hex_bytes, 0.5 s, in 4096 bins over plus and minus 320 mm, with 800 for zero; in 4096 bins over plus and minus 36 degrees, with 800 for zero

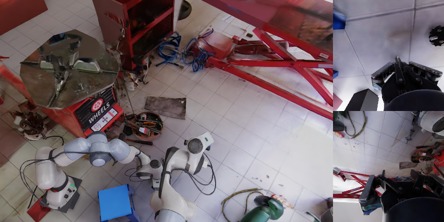R 181 1350 704, 15 87 47, -96 2 27, 88. L -51 1921 652, 6 99 -10, 67 3 74, 6. Camera 1252, 0 82 57, 100 0 0

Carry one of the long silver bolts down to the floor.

8008008008008008000007FE7FD7FF7F47FC80DFFF
